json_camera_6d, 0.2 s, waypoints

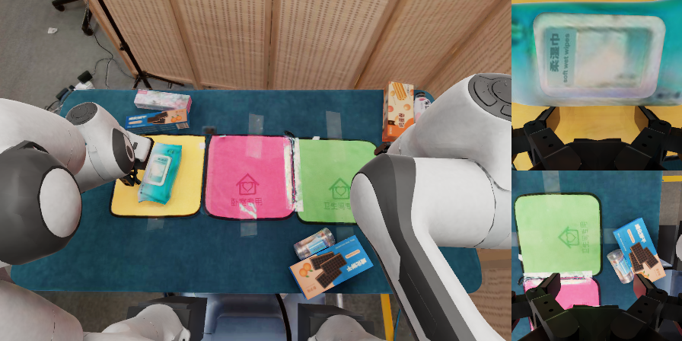R 249 44 571, 2 35 93, -5 93 -35, 85. L -372 -5 906, 2 37 93, -16 92 -36, 85. Camera 864, -1 -37 -93
{"right": {"position": [0.249, 0.044, 0.571], "rotation": [0.999, 0.037, -0.040, -0.049, 0.934, -0.353], "gripper": 0.085}, "left": {"position": [-0.372, -0.005, 0.906], "rotation": [0.987, 0.141, -0.082, -0.161, 0.919, -0.360], "gripper": 0.085}}

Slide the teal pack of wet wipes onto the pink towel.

{"right": {"position": [0.249, 0.044, 0.571], "rotation": [0.999, 0.037, -0.040, -0.049, 0.934, -0.353], "gripper": 0.085}, "left": {"position": [-0.275, 0.011, 0.899], "rotation": [0.999, 0.038, -0.037, -0.049, 0.929, -0.367], "gripper": 0.085}}
